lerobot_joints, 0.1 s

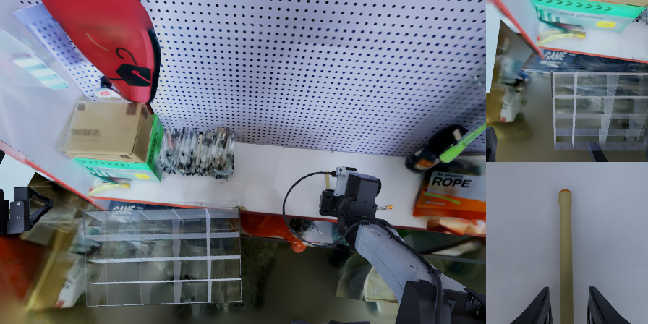R joints -13 89 37 0 -2 -3, 354 -304 30, 60 -10 -79, -17 -99 0, 28. L joints 34 84 103 -87 15 31, 266 358 297, 45 -1 -89, 0 -100 1, 98. Camera 108 -30 706, 48 -2 -88, -5 -100 0
{"right_j1.pos": -12.9, "right_j2.pos": 89.3, "right_j3.pos": 36.8, "right_j4.pos": 0.4, "right_j5.pos": -1.9, "right_j6.pos": -2.7, "right_grip.pos": 28, "left_j1.pos": 34.4, "left_j2.pos": 83.8, "left_j3.pos": 103.4, "left_j4.pos": -87.4, "left_j5.pos": 15.3, "left_j6.pos": 31.1, "left_grip.pos": 100}

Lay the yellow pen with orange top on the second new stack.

{"right_j1.pos": -12.7, "right_j2.pos": 92.7, "right_j3.pos": 35.7, "right_j4.pos": 4.1, "right_j5.pos": -1.8, "right_j6.pos": -2.7, "right_grip.pos": 28, "left_j1.pos": 34.4, "left_j2.pos": 83.8, "left_j3.pos": 103.4, "left_j4.pos": -87.4, "left_j5.pos": 15.3, "left_j6.pos": 31.1, "left_grip.pos": 100}
